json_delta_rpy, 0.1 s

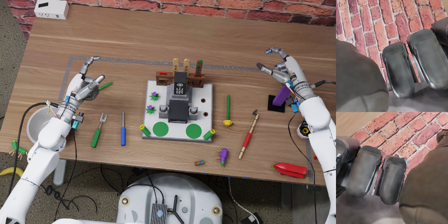R 654 -279 291, 37 87 -32, -87 45 22, 56, tips -30 -131 242, -28 -198 242, -2 -142 143, 18 -144 136, 36 -150 126. L 559 270 289, 40 -90 18, 86 31 -41, 95, tips -62 112 232, -64 223 230, -14 143 136, 7 145 130, 26 152 122. Camera -9 -10 1352, 38 4 -92, 10 -100 0

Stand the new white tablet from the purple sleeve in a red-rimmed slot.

{"right": {"position": {"x": -1.2, "y": -6.4, "z": 4.2}, "rotation": {"roll": -2.5, "pitch": 0.3, "yaw": 1.0}, "grip": 0.50, "thumb": {"thumb_x": 0.8, "thumb_y": -2.0, "thumb_z": -0.3}, "index": {"index_x": 1.0, "index_y": 2.5, "index_z": -0.1}}, "left": {"position": {"x": -10.4, "y": 8.0, "z": 5.8}, "rotation": {"roll": 0.2, "pitch": -0.8, "yaw": -0.4}}}
